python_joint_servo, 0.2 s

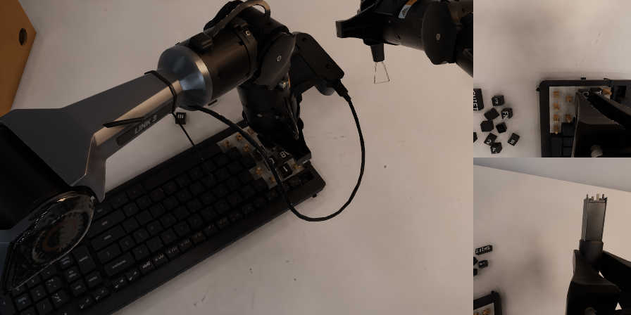R joints 17 114 -83 8 15 -6, 528 -140 109, 68 20 -70, 28 -96 0, 24. L joints -43 128 -106 -2 61 19, 376 -22 41, 9 -16 -98, -83 -56 1, 14. Camera 21 -1 674, 45 4 -89, 6 -100 -2
right.servo_j([0.299, 1.983, -1.443, 0.134, 0.270, -0.105])
right.gripper.move(0.024)
left.servo_j([-0.746, 2.225, -1.843, -0.039, 1.062, 0.325])
left.gripper.move(0.014)

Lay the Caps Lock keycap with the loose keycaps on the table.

right.gripper.move(0.000)
left.servo_j([-0.744, 2.208, -1.859, -0.041, 1.075, 0.326])
left.gripper.move(0.011)
